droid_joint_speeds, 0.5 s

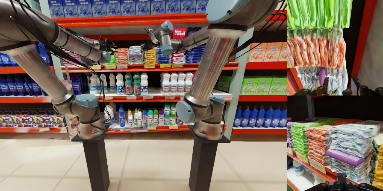R joints 114 -107 114 -166 -76 -185, 416 49 105, 74 59 -34, 62 -78 0, 0. L joints 77 -118 130 -192 -113 90, 427 283 131, 81 -59 0, 0 0 100, 42. Camera -564 2 -49, 97 4 -25, 4 -100 -2

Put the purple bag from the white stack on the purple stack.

[0.00, 0.00, 0.00, 0.00, 0.00, 0.00, 0.99, -0.36, -0.10, 0.10, 0.00, 0.41, 0.00, 0.52]
